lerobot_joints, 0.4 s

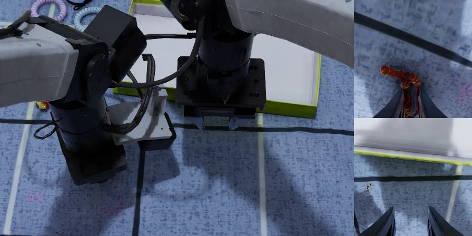R joints 36 106 76 -60 0 36, 272 -33 55, 1 0 -100, 1 -100 0, 36. L joints -27 89 46 -45 1 41, 216 116 13, 2 -4 -100, -92 -38 0, 18. Camera -122 4 695, 52 2 -85, 4 -100 0
{"right_j1.pos": 35.8, "right_j2.pos": 106.0, "right_j3.pos": 76.0, "right_j4.pos": -59.8, "right_j5.pos": 0.1, "right_j6.pos": 35.6, "right_grip.pos": 37, "left_j1.pos": -27.1, "left_j2.pos": 89.4, "left_j3.pos": 46.3, "left_j4.pos": -45.2, "left_j5.pos": 1.4, "left_j6.pos": 40.5, "left_grip.pos": 18}

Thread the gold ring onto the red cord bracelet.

{"right_j1.pos": 35.8, "right_j2.pos": 106.0, "right_j3.pos": 76.0, "right_j4.pos": -59.8, "right_j5.pos": 0.1, "right_j6.pos": 35.6, "right_grip.pos": 36, "left_j1.pos": -26.8, "left_j2.pos": 89.8, "left_j3.pos": 46.0, "left_j4.pos": -45.3, "left_j5.pos": 1.3, "left_j6.pos": 40.3, "left_grip.pos": 3}
